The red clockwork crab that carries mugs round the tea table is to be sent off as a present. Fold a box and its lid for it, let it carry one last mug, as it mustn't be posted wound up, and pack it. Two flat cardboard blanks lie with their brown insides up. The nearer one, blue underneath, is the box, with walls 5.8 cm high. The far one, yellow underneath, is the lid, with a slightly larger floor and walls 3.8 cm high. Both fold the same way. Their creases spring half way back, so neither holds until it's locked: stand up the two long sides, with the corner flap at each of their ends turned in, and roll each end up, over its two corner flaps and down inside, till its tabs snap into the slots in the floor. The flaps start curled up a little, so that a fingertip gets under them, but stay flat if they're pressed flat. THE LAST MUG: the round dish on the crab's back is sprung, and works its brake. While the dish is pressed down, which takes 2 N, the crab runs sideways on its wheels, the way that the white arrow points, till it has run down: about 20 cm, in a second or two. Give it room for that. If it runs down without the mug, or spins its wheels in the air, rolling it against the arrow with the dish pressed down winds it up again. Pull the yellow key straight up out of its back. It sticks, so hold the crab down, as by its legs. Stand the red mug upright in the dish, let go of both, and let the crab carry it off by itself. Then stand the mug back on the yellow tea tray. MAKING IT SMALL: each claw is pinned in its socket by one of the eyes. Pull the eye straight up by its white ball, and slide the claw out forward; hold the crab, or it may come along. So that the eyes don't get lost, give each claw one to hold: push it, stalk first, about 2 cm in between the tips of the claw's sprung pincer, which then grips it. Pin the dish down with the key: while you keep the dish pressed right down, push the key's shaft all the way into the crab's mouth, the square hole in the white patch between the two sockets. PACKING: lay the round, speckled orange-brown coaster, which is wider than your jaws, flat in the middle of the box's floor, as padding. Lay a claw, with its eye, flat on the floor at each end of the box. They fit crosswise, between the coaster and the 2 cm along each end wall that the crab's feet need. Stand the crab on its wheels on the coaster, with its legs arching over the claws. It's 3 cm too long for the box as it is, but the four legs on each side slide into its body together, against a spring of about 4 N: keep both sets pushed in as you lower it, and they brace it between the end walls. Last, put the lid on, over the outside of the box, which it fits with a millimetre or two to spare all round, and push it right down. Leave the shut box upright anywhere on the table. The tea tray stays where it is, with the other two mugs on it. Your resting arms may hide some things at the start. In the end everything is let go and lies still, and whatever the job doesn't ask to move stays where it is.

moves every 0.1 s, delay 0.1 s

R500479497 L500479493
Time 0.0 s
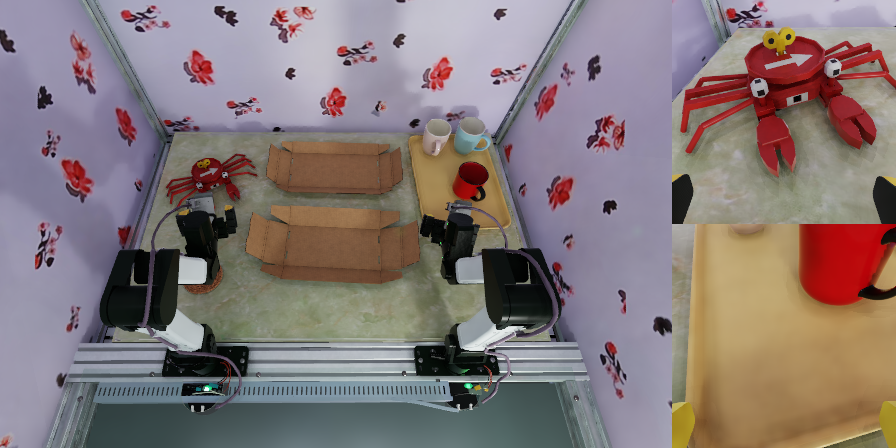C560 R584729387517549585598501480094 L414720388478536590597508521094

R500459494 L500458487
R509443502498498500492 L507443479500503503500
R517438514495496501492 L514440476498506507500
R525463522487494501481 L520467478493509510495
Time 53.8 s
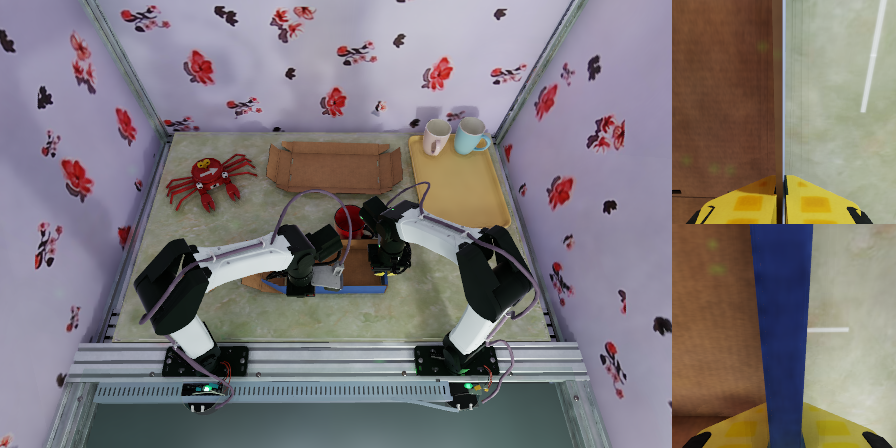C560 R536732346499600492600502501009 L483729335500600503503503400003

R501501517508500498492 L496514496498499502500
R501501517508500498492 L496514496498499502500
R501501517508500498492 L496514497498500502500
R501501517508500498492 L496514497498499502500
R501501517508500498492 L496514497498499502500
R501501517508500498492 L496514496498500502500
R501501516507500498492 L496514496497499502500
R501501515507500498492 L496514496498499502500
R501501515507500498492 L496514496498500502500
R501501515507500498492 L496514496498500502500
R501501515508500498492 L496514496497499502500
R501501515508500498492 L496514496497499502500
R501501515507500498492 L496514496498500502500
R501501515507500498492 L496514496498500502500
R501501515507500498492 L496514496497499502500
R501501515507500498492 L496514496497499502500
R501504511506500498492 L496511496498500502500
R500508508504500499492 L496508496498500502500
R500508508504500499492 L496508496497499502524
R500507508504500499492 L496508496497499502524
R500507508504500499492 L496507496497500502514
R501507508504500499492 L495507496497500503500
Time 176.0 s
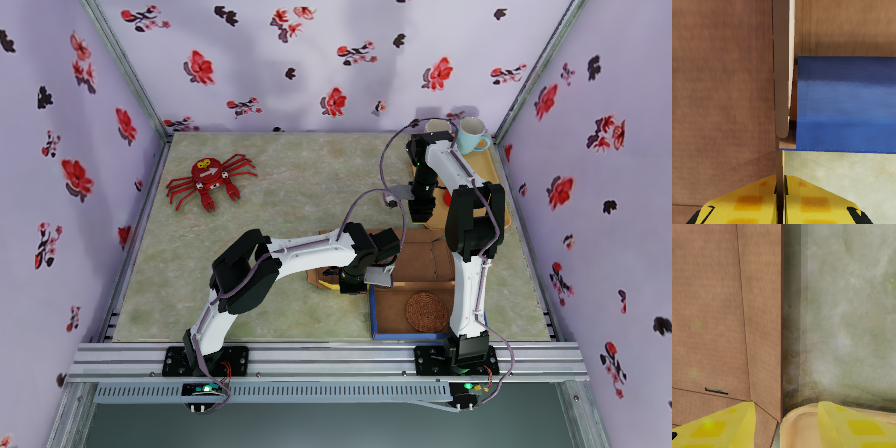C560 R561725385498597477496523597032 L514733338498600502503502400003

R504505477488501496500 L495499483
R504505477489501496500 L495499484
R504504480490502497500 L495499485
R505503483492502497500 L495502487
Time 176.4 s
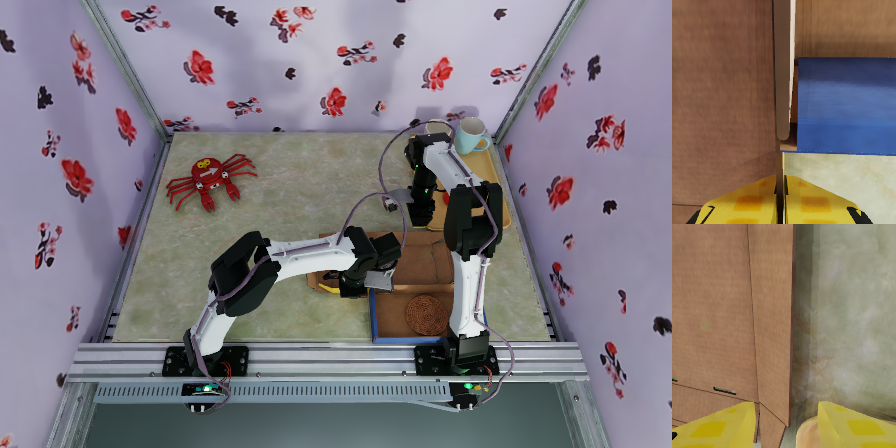C560 R561726382499596471496529596032 L514733336498600503504503400003

R504501486493502497500 L495505489
R504501487494502497500 L495507490
R504501487494502497500 L495507490
R504501488494502497500 L495507490
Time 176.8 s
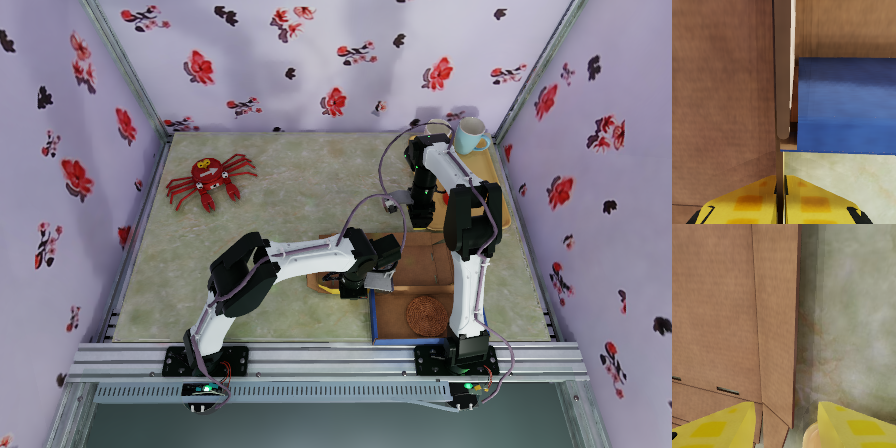C560 R561727381500595470496530595032 L514733335499600503504503400003

R504501488495502497500 L495507490
R504501488495502497500 L495507490
R504501488495502497500 L495507490
R504500489495501498500 L495507490
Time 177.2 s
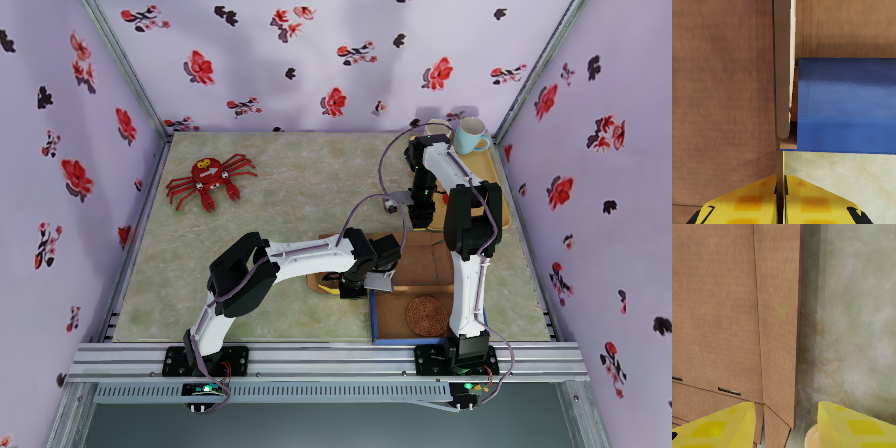C560 R561727380500595469496531595032 L514733335499600503504503400003

R504500489495501498500 L495507490
R503500491496501498500 L495507490
R503500491496501498500 L495507490
R503500492496501498500 L495507490
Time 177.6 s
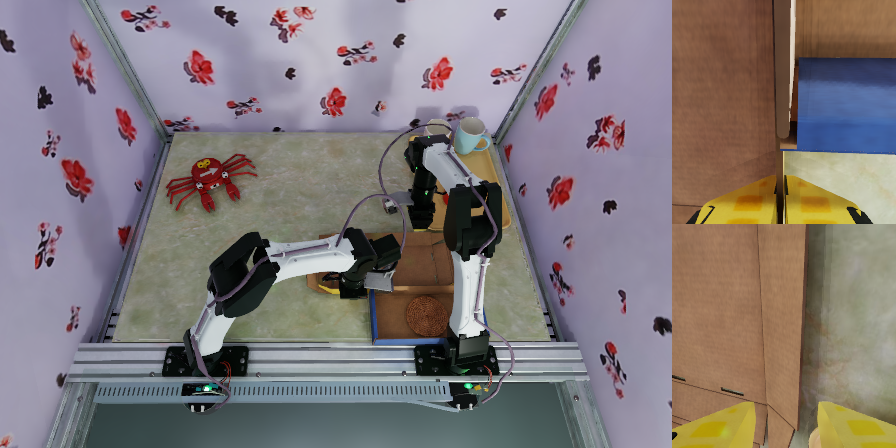C560 R561727379500595468497532595032 L514733335499600503504503400003

R503500492496501498500 L495507490
R503500492496501498500 L495507490
R503500492497501498500 L495507490
R503500492497501498500 L495507490
R503500493497501498500 L495507490
R502498495 L495507490
R502498496 L495507490
R502498496 L495507490
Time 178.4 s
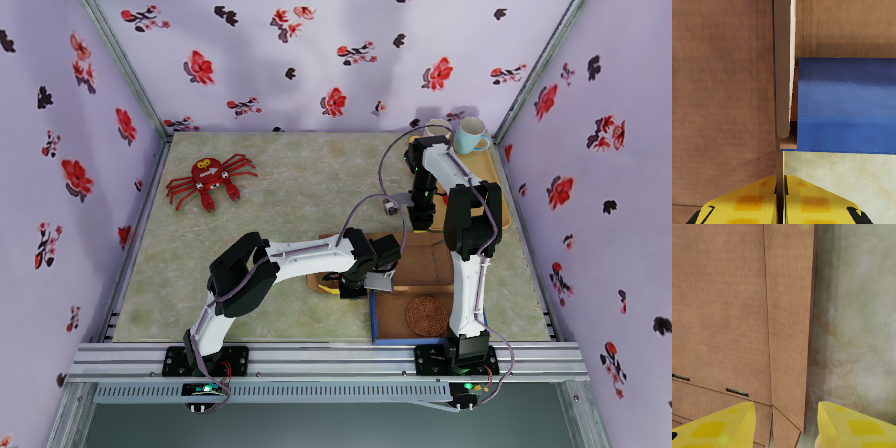C560 R561727379500594467497533594032 L514733335499600503504503400003

R502498496 L495507490
R502499497 L495507490
R502499497 L495507490
R502499497 L495507490
R502499497 L495507490
R502499497 L495507490
R502499497 L495507490
R501499498 L495507490
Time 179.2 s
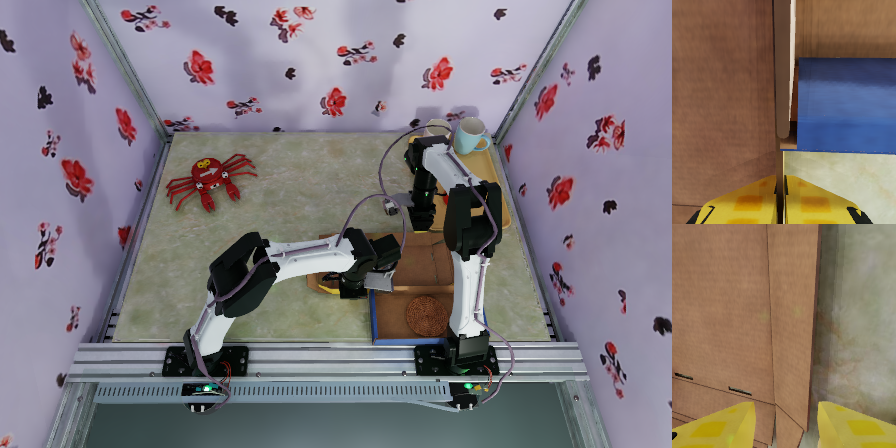C560 R561727378501594466498534594032 L514733335499600503504503400003

L495507490
L495507490
L495507490
L495507490
R500508504 L495507490
R501517508 L495507490
R501522508 L495507490
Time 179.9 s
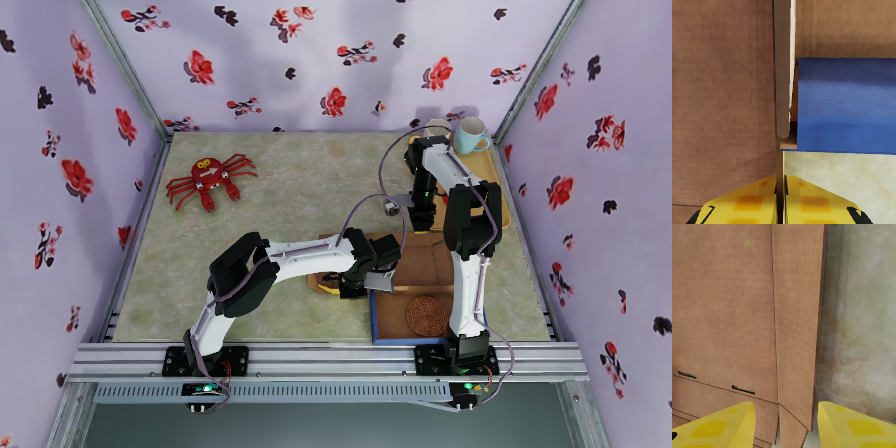C560 R562728377501593464498536593032 L514733335499600503504503400003

R500522508 L495507490
R500518507504500501500 L495507490
R500517504505500501500 L495507490
R500513500505500501500 L495507490
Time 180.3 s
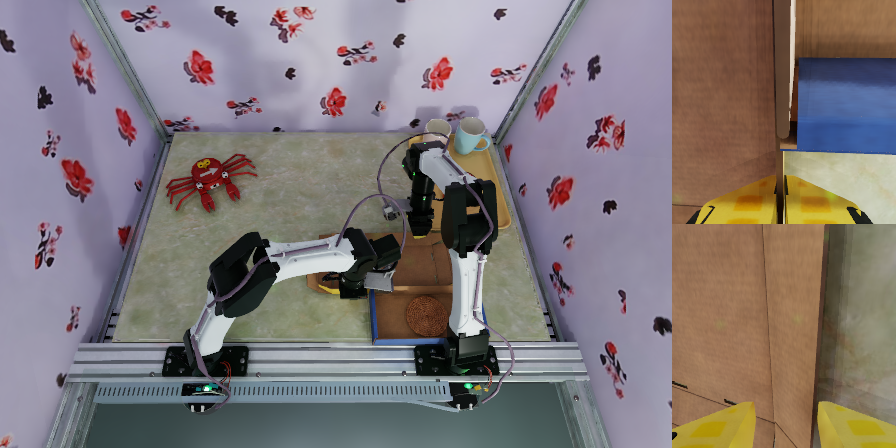C560 R562733376502592461498539592032 L514733335499600503504503400003

R500508496506500501500 L495507491
R499497496506500502500 L495507491
R498486497507500502500 L495507491
R497480496511500502500 L495506492
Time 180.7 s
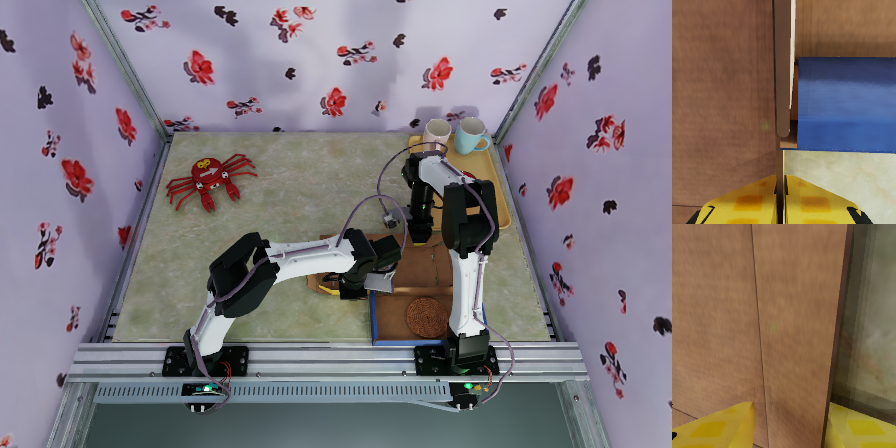C560 R563738374503592460499540592032 L514733335499600503503503400003

R497478492515500503500 L495507493
R497479491519500503492 L495507493
R497482490519500503492 L494507493
R497488493519500502494 L494507493
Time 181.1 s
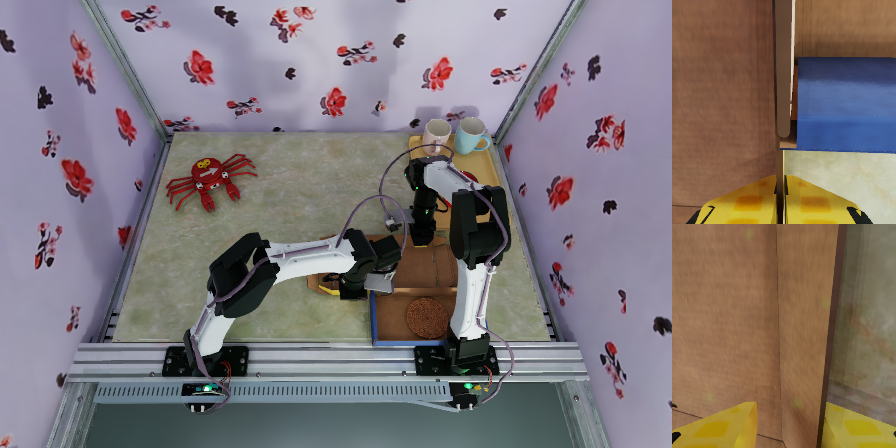C560 R563734370502597474499526597025 L514733335499600502503503400003

R497495498520500502489 L495506493
R497499501523500502491 L495507493
R497499504520500502494 L495506493
R497498503513500502488 L495507493
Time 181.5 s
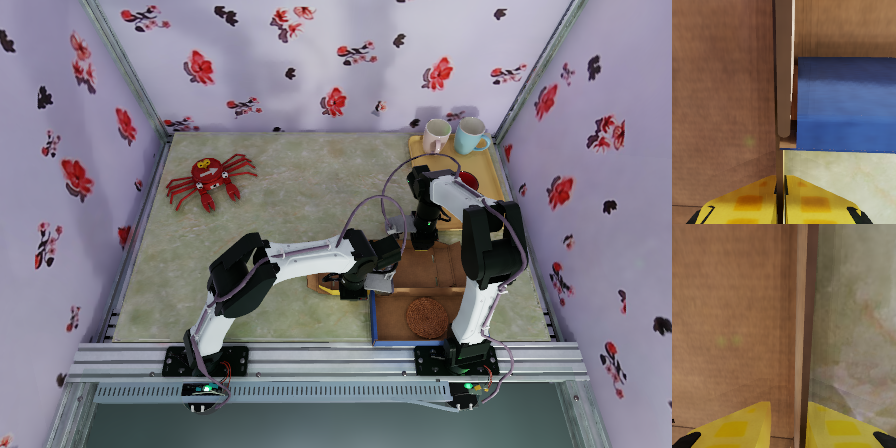C560 R563734369502600490499510600016 L514733335499600502503503400003

R497497504508500501493 L495506493
R497497500504499501493 L495506493
R497497498503499502500 L494507493
R498495498503499502500 L494507493
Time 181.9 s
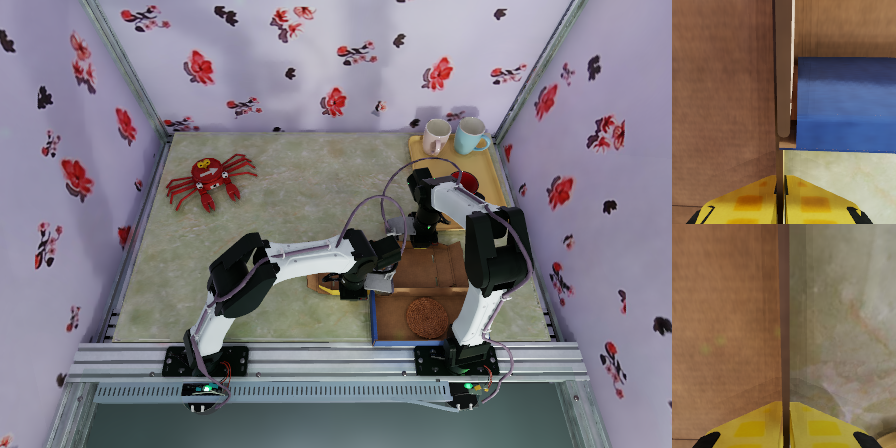C560 R563735370502600497499503600003 L514733335499600502503503400003

R498496498503499502500 L494507493
R497496498503499502500 L495507493
R497496498502499502498 L494507493
R497496498502499502498 L494506493
R498495498502499502498 L494507493
R498496498502499502498 L495507493
R497496498502499502498 L494507493
R497496498502499502498 L494507493
R498496498502499502498 L494507493
R498495498502499502498 L495506493
R497496498502499502498 L495507493
R497496498502499502498 L495506493
R497495498502499502498 L494507493
R498495498502499502498 L494507493
R498496498502499502498 L495507493
R498498497502499502498 L496504496499499500500
R498500495502499502498 L498502498
R498501494502499502498 L498502498
R498503493 L498502498
R498503493 L498502498500500500524
R498503493 L498502498499500500524
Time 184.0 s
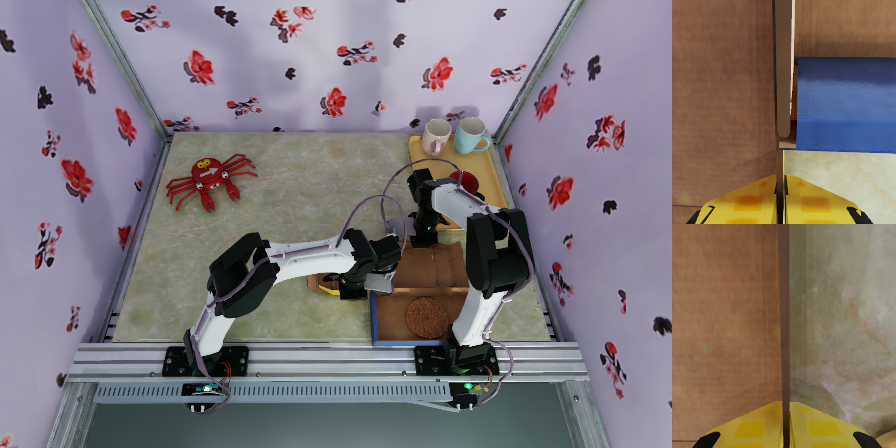C560 R563735370502600499499501600003 L514733335499600502503502400007

R498503493 L498502499500499500515
R498503493 L497502501
R498503493 L497501502
R498503493 L497501502
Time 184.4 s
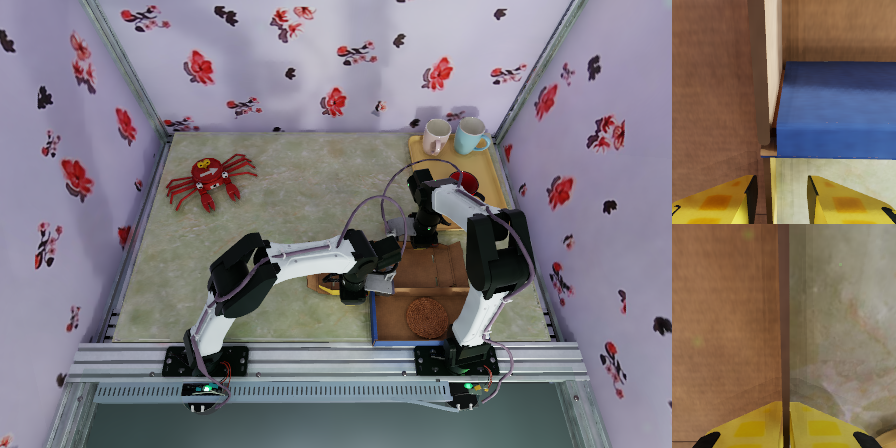C560 R563735370502600500499500600003 L515733333500600500502500400026

R498503494 L496486503
R498503494 L496471503
R498503494 L497463503
R498503494 L489458507503499494513
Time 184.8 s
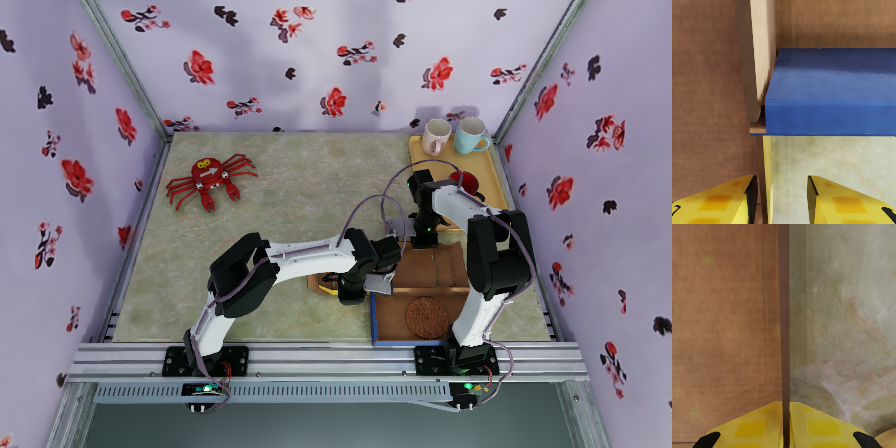C560 R563735370502600500499500600003 L514730333497600499502499400026

R498503494 L476459508503499490513
R498503494 L469461509503499489507
R498503494 L464465514503499485517
R498503494 L467474516504499484517
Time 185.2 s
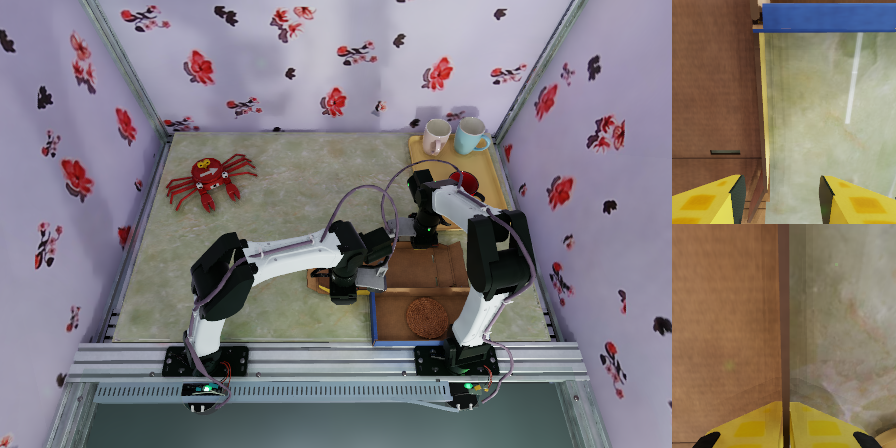C560 R563735370502600500499500600003 L507723332502600497503497400042

R498503494 L469483514504500484509
R498503494 L479485515505501484500
R498503494 L493491515506501486500
R498503494 L501497514506501488500
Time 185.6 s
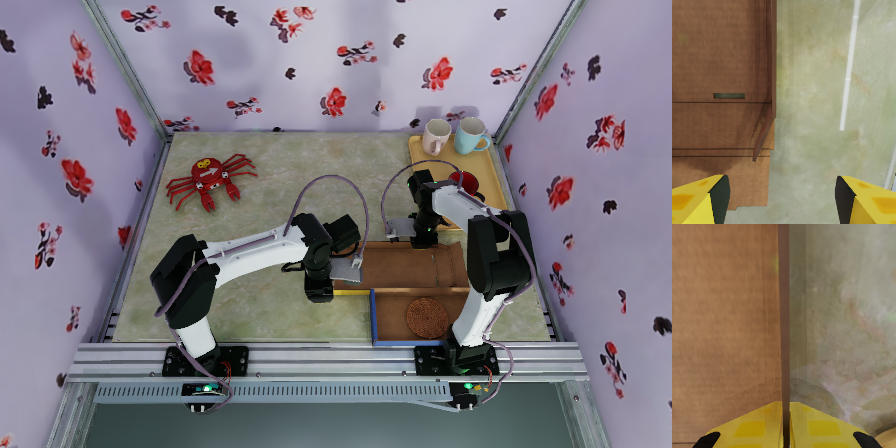C560 R563735370502600501499499600003 L495720334511599494504493400055

R498503494 L504501512507501491500
R498503494 L504501512507500492500
R498503494 L503499513507499492500
R498503494 L503499513507499492500
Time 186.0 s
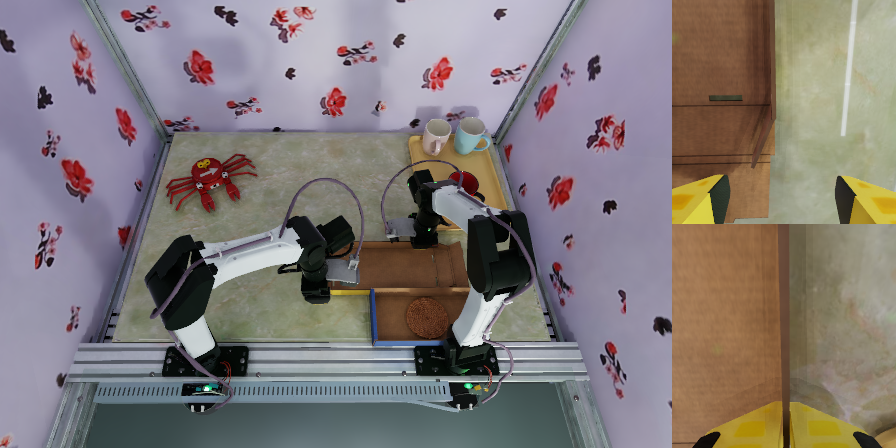C560 R563735370502600501499499600003 L495723333513599493502493400055

R498503494 L502499514507499493500
R498503494 L502499514507499493500
R498503494 L503496514507498493500
R498503494 L503494513507498494500
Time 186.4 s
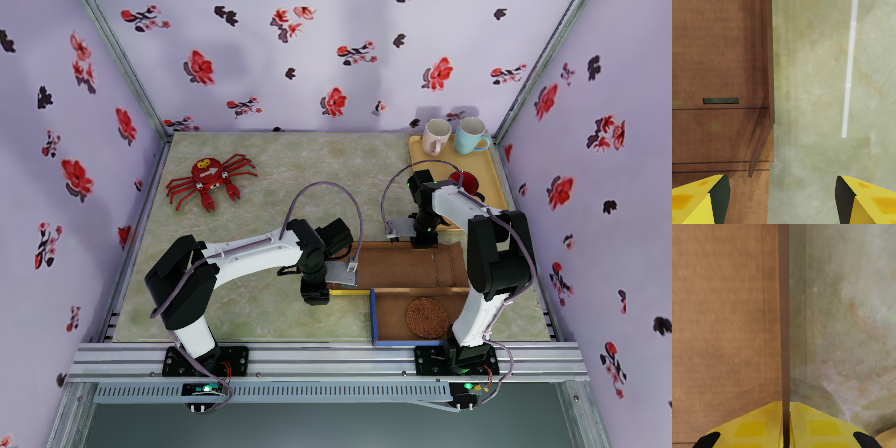C560 R563735370502600501499499600003 L495726333514599493501493400055

R498503494 L503492513506498494500
R498503494 L502492513506498494500
R498503494 L502492512506498494500
R498503494 L502492513506498494500
R498503494 L501492512506498495500
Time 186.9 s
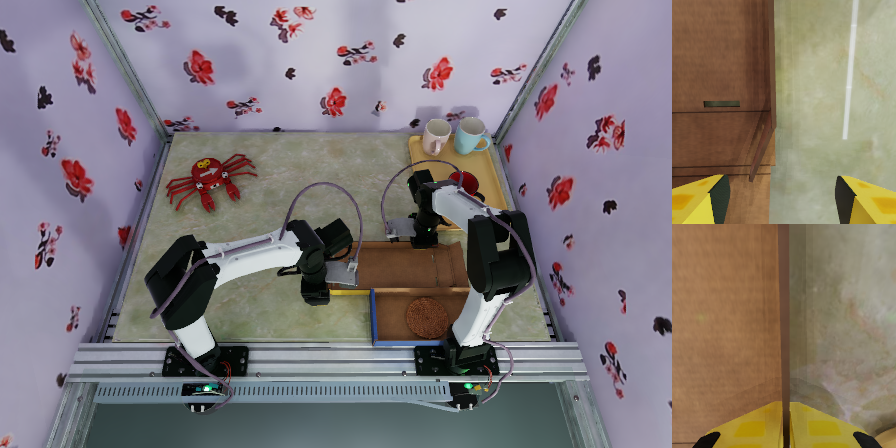C560 R563735370502600501499499600003 L495726334515599494501493400055

R498503494 L501492512506498495500
R498503494 L501492512506498495500
R498503494 L501492512506498495500
R498503494 L501492512506498495500
R498503494 L501492513506498495500
R498503494 L501492513506498495500
R498503494 L501492513506498495500
R498503494 L502492513506498495500
R498503494 L502492513506498494500
R498503494 L501492511506499495500
R498503494 L501492509506499496500
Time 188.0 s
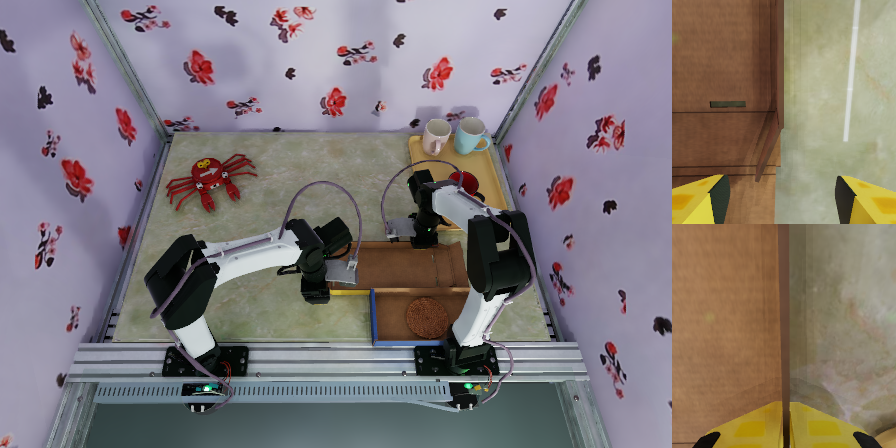C560 R563735370502600501499499600003 L495726335516599494502494400055

R498503494 L501492508505499496500
R498503494 L501492508505499496500
R498503494 L501492508505499496500
R498503494 L501492508505499496500
R498503494 L501492508505499496500
R498503494 L500492507505499496500
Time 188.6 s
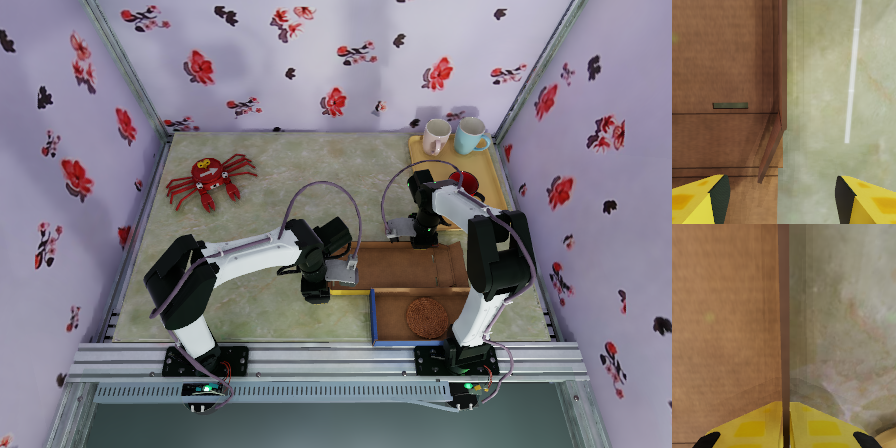C560 R563735370502600501499499600003 L496726335517598496502495400055

R498503494 L500494506504499498500
R498503494 L500497504
R498503494 L499500503
R498503494 L499500503
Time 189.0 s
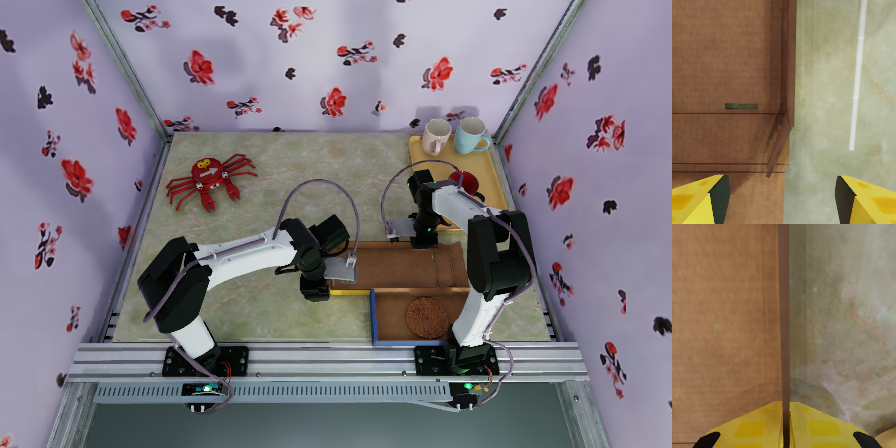C560 R563735370502600501499499600003 L496724336520598497502497400055

R498503494 L499500503
R498503494 L499500503
R498503494 L499500503
R498503494 L499500503
R498503494 L499500503
R498503494 L499500503
R498503494 L500500503
R498503494
R498503494
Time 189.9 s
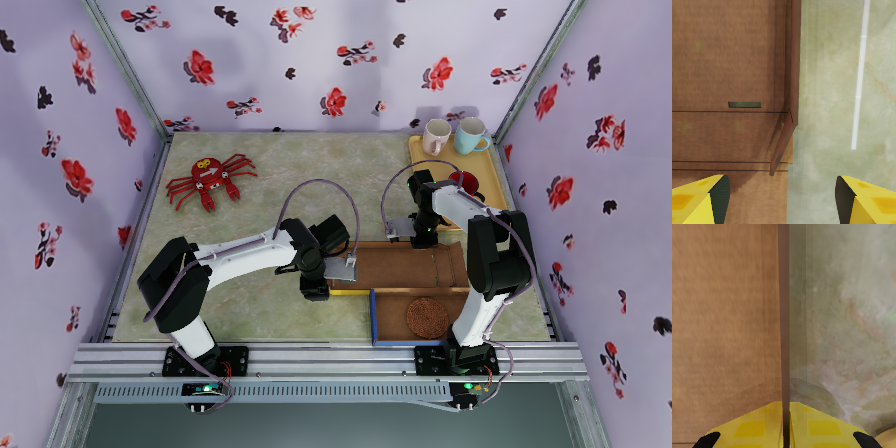C560 R563735370502600501499499600003 L496724336519598499503498400055

R498503494
R498503494
R498503494 L500510501
R498503494 L500519502
R498503494 L499526505
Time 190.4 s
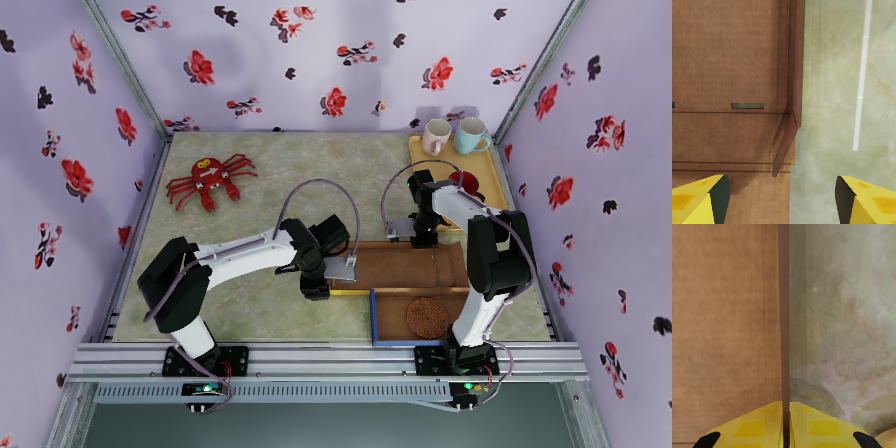C560 R563735370502600501499499600003 L496725337520598500503499400055

R498503494 L499530508499501501500
R498503494 L500524517499501501495
R498503494 L500519523499502501495
R498503494 L499505523498502501494
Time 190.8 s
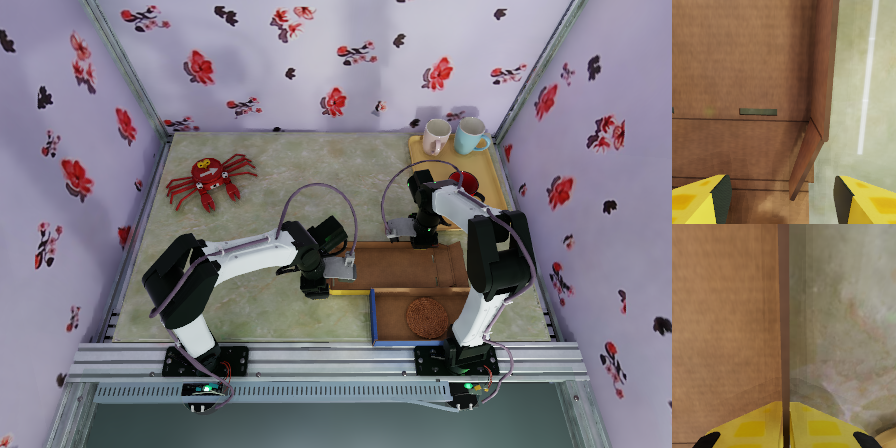C560 R563735370502600501499499600003 L495730340520598500504500400052

R498503494 L503491523499502500494
R498503494 L506473525499503499494
R498503494 L503465524498503500494
R498503494 L499477527495502502507
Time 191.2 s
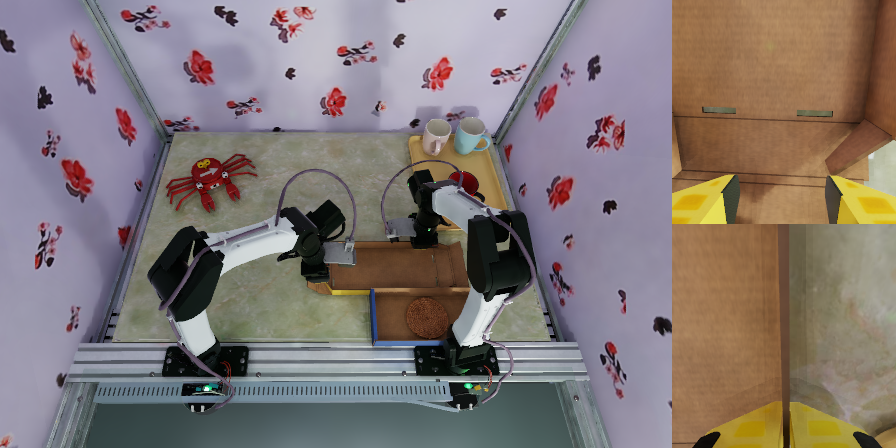C560 R563735370502600501499499600003 L497723352523597506504505400043

R498503494 L495492524493502504509
R498503494 L494506519491503505506
R498503494 L494510513491503505500
R498503494 L498507507492504503500
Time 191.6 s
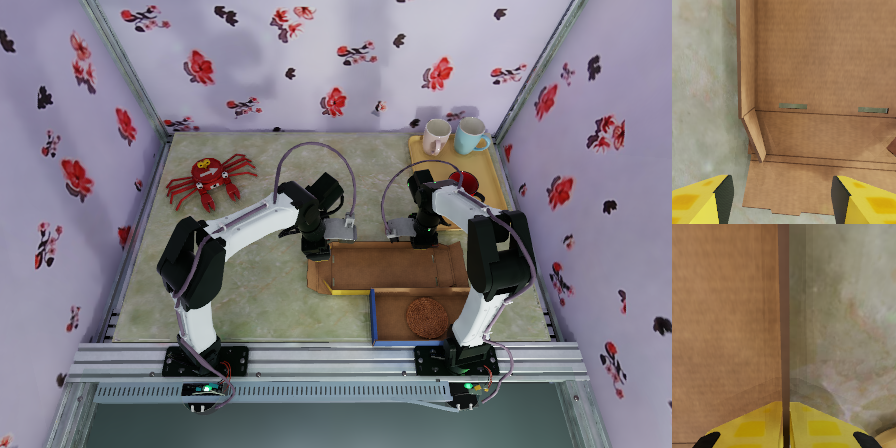C560 R563735370502600501499499600003 L496719362522597506505505400051

R498503494 L501508504493503501508
R498503494 L501512501493503501507
R498503494 L502515500493502501500
R498503494 L503515500493502500500
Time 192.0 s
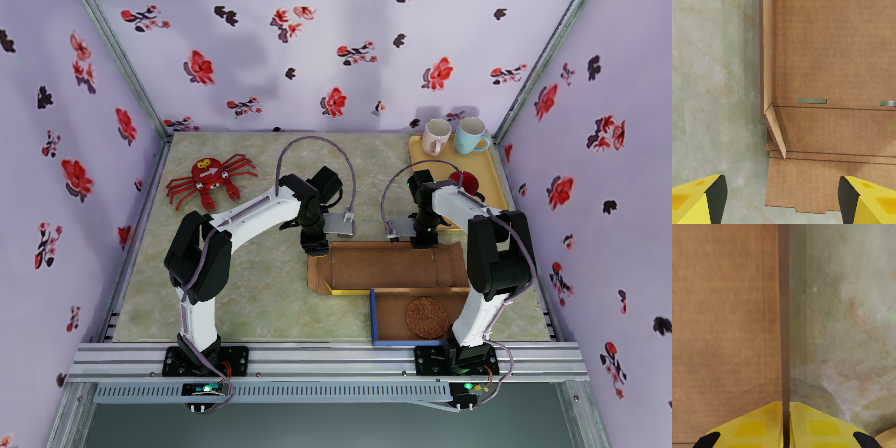C560 R563735370502600501499499600003 L494721366519598505504504400058

R498503494 L504513501494502500500
R498503494 L504511503495502499500
R498503494 L505511504495502498500
R498503494 L506511503495501498500
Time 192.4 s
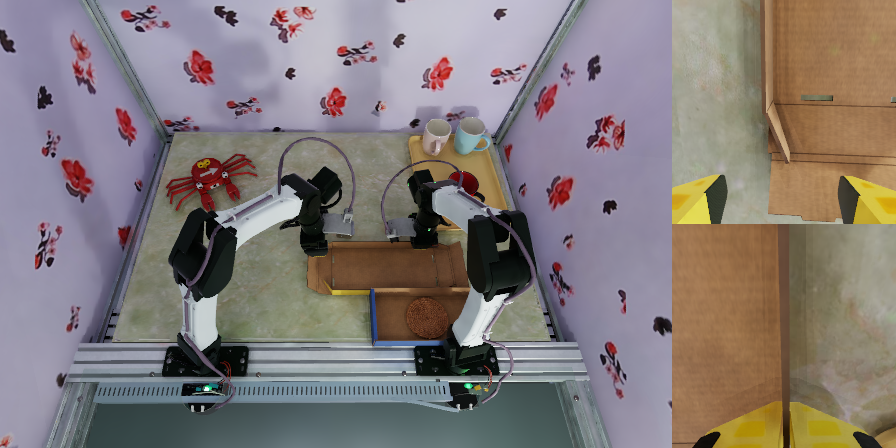C560 R563735370502600501499499600003 L494723366518598503503503400058

R498503494 L507509501495501498500
R498503494 L508507499496502498500
R498503494 L508505499496502498500
R498503494 L508505499496502498500
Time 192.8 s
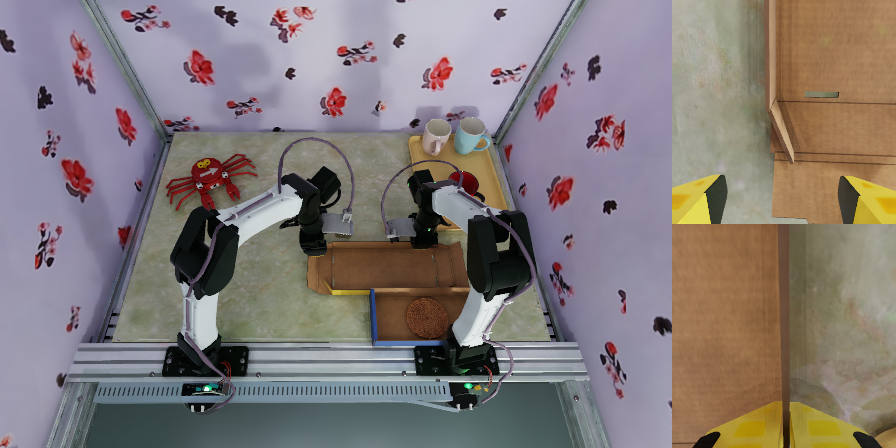C560 R563735370502600501499499600003 L493724367518598503503502400058

R498503494 L508505498496501498500
R498503494 L508506498496501498500
R498503494 L507506498495501498500
R498503494 L507506498495501498500
R498503494 L507506498495501498500
R498503494 L507506498496501498500
R498503494 L507506498496501498500
R498503494 L507506498495501498500
R498503494 L507507497495501498500
R498503494 L507507497495501498500
R498503494 L507506498495501498500
R498503494 L507506498495501498500
R498503494 L507506498495501498500
R498503494 L507507498496501498500
R498503494 L507507498496501498500
R498503494 L507507498495501498500
R498503494 L507507497495501498500
R498503494 L507507497495501498500
R498503494 L507507497495501498500
R498503494 L507507497495501498500
R498503494 L506507497495501498500
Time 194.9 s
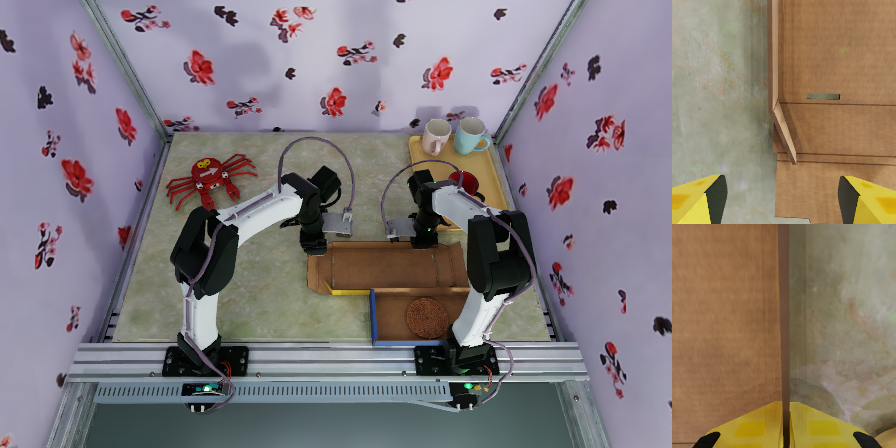C560 R563735370502600501499499600003 L494724367518598503503502400058

R498503494 L506506498496501499500
R498503494 L504503499
R498503494 L503500500
R498503494 L503500499
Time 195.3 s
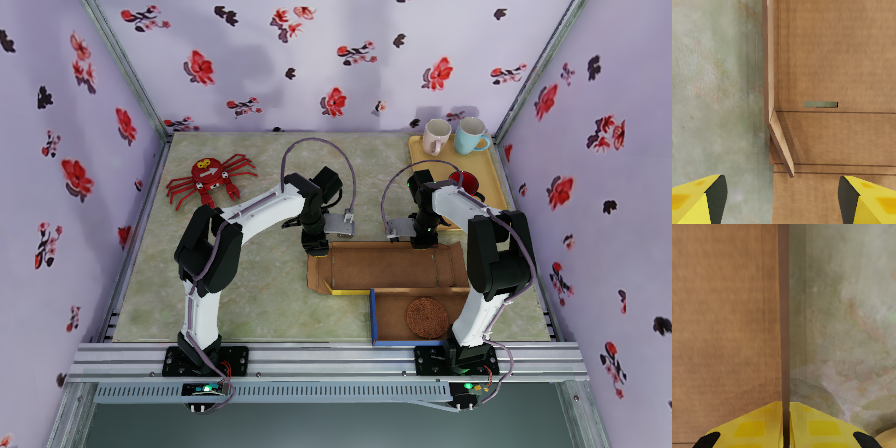C560 R563735370502600501499499600003 L495726367519598500503500400058

R498503494 L502500499
R498503494 L502500499
R498503494 L502500498
R498503494 L502500498
R498503494 L502500498
R498503494 L502500498
R498503494 L502510498
R498503494 L502520498
R498503494 L501525493499501500495
R498503494 L500528487498501500495
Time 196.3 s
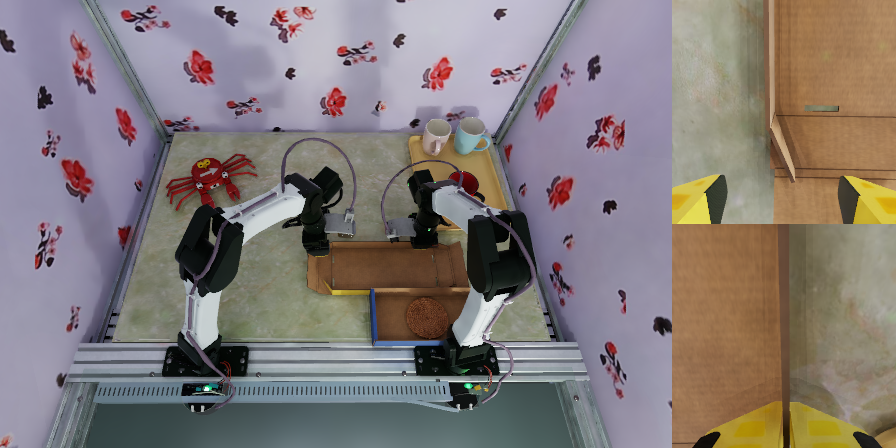C560 R563735370502600501499499600003 L495727368520598500503500400057

R498503494 L499521477498501501494
R498503494 L501512472499500500494
R498503494 L503489475500500499494
R498503494 L505465481502500498494
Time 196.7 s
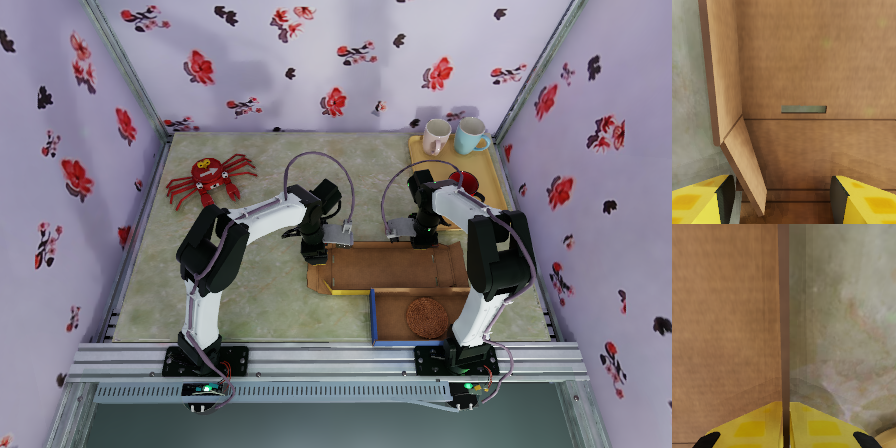C560 R563735370502600501499499600003 L494734363517598497502496400048

R498503494 L502448489501495496494
R498503494 L497443490498491496494
R498503494 L494457489494486495494
R498503494 L489473486490482494494
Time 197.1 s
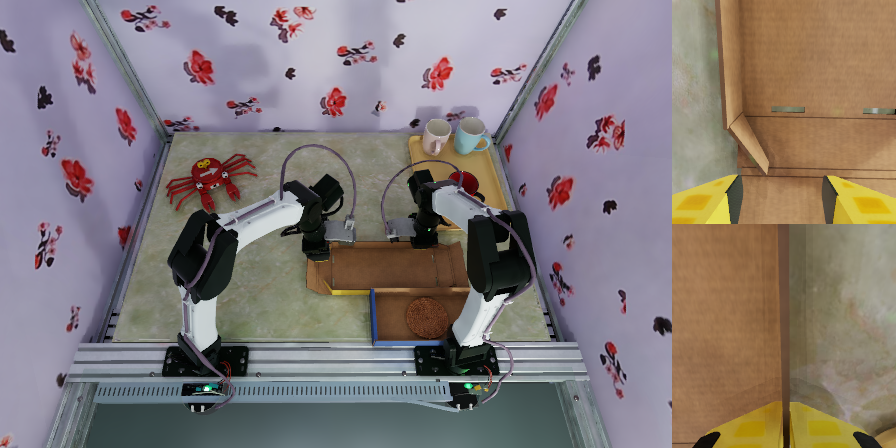C560 R563735370502600501499499600003 L496724361522598499505498400040

R498503494 L485486484487479494494
R498503494 L483491486486476494494
R498503494 L483493484485476494494
R498503494 L485494484486476493494
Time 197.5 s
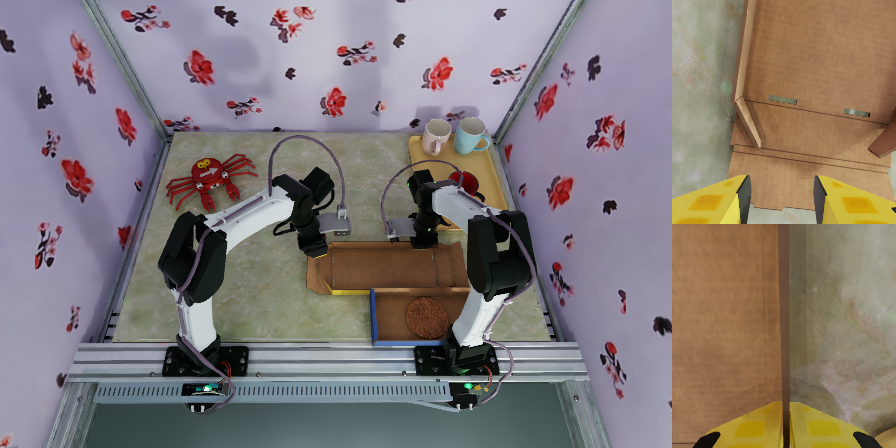C560 R563735370502600501499499600003 L493720360528596494523488403032

R498503494 L487493484486477492494
R498503494 L488492486487477492494
R498503494 L491491489488476491494
R498503494 L491492489488476491494
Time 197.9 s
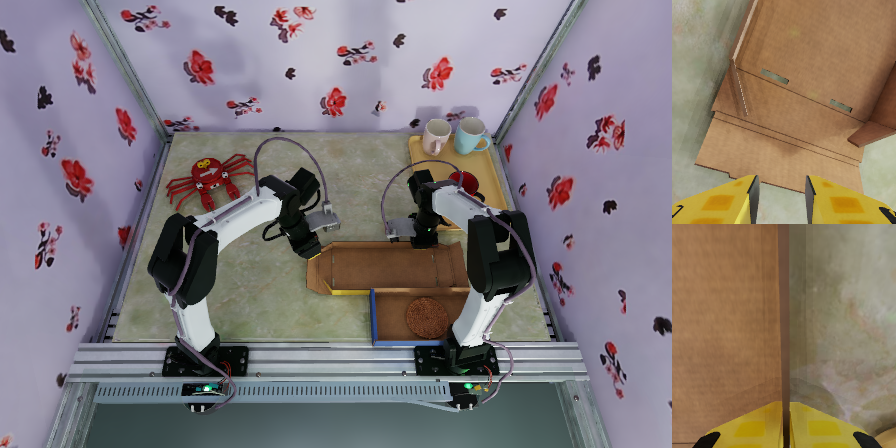C560 R563735370502600501499499600003 L488720357535593488542473413023

R498503494 L492493490489476490494
R498503494 L492492491489477490495
R498503494 L493492492489477490500
R498503494 L493491493489477490500
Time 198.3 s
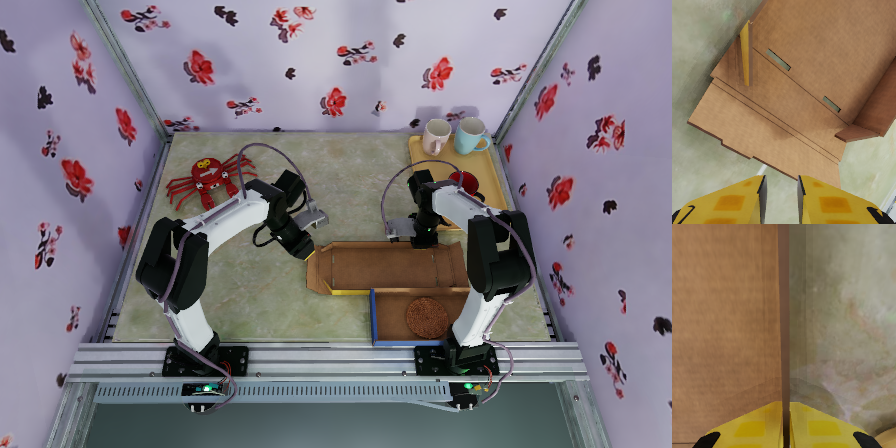C560 R563735370502600501499499600003 L484720355545588486559459431015

R498503494 L493492493489477490500
R498503494 L493492493489477490500
R498503494 L494492493490477490500
R498503494 L494492493490477490500
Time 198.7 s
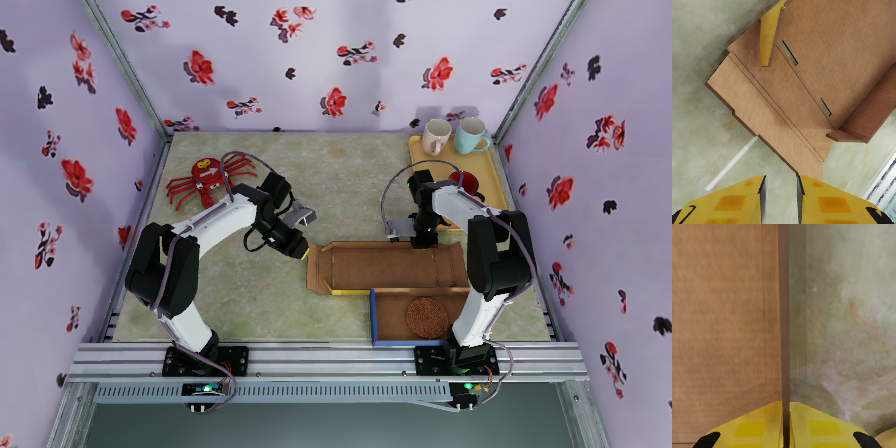C560 R563735370502600501499499600003 L481720354553584487570448451015

R498503494 L494492493490477490500
R498503494 L494492494490476490500
R498503494 L494493494489476490500
R498503494 L493493495489477490500
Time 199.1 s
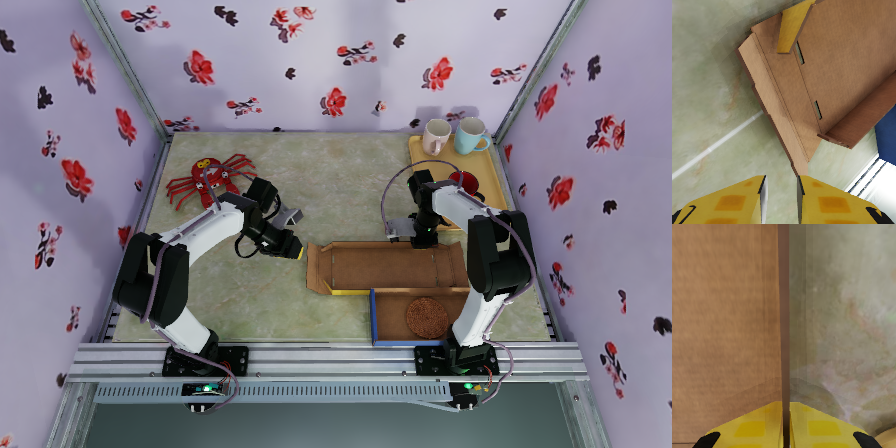C560 R563735370502600501499499600003 L479720353560579491574440471015

R498503494 L493495495490477490505
R498503494 L492497495490477490505
R498503494 L492507495493483492500
R498503494 L493513498496489494500
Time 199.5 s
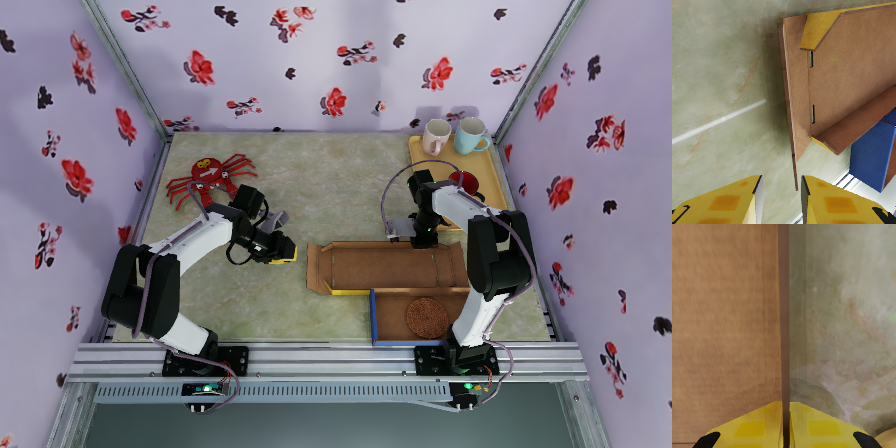C560 R563735370502600501499499600003 L475721351567574497574433497020

R498503494 L495517500498493495500
R498503494 L496516500500496496500
R498503494 L498516499500497497500
R498503494 L498516498
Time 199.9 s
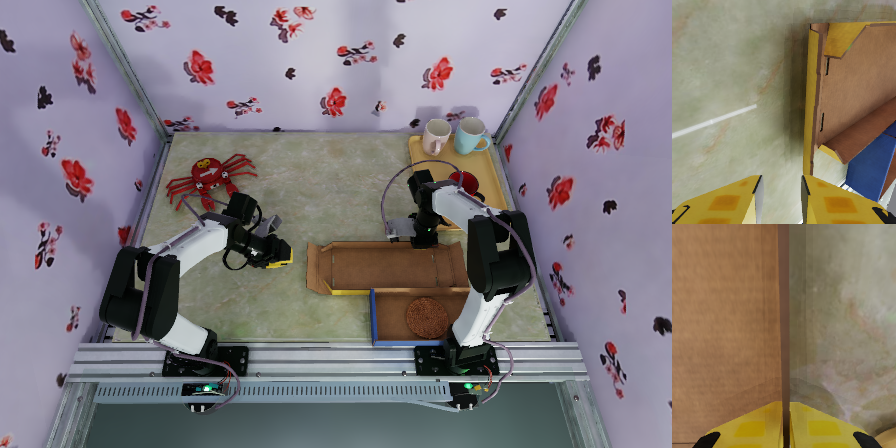C560 R563735370502600501499499600003 L473725351569572500572431502020

R498503494 L499515497
R498503494 L499514497
R498503494 L499513497
R498503494 L498513496
